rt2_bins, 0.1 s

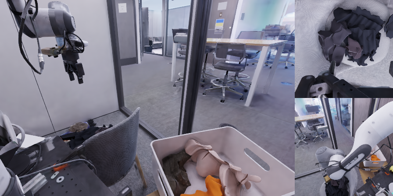R 364 475 318, -1 0 -100, -6 100 0, 88. Camera 96 -289 545, 65 63 -42, 68 -73 -3

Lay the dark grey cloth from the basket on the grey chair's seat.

0 128 128 128 128 128 128 0
